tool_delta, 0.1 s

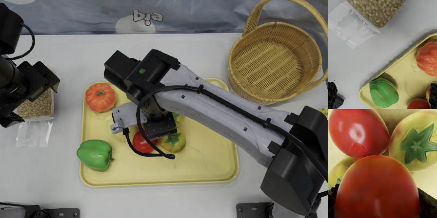R -10 620 179, 3 100 -1, -29 2 96, 66. L -280 550 200, 1 100 0, 67 0 74, 94. Camera 721, 1 95 32, 100 -1 0

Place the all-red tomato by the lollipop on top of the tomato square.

R501500503500501500495 L500500500500500500499
